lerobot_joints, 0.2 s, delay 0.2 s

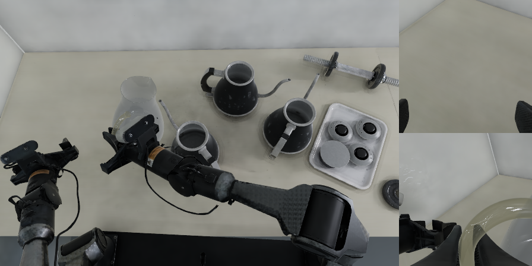R joints 68 110 -80 24 -16 1, 249 235 283, 47 86 -21, 77 -51 -37, 11. L joints 30 55 -19 -6 3 5, 238 441 180, 71 42 -57, 51 -86 0, 98. Camera 4 -2 869, 40 4 -92, 3 -100 -3
{"right_j1.pos": 68.0, "right_j2.pos": 109.9, "right_j3.pos": -80.2, "right_j4.pos": 23.7, "right_j5.pos": -16.0, "right_j6.pos": 0.8, "right_grip.pos": 11, "left_j1.pos": 29.8, "left_j2.pos": 54.8, "left_j3.pos": -18.6, "left_j4.pos": -5.6, "left_j5.pos": 3.1, "left_j6.pos": 5.4, "left_grip.pos": 98}

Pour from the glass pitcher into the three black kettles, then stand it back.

{"right_j1.pos": 69.3, "right_j2.pos": 116.6, "right_j3.pos": -84.4, "right_j4.pos": 19.2, "right_j5.pos": -21.9, "right_j6.pos": -4.5, "right_grip.pos": 0, "left_j1.pos": 29.8, "left_j2.pos": 54.8, "left_j3.pos": -18.6, "left_j4.pos": -5.6, "left_j5.pos": 3.1, "left_j6.pos": 5.4, "left_grip.pos": 99}
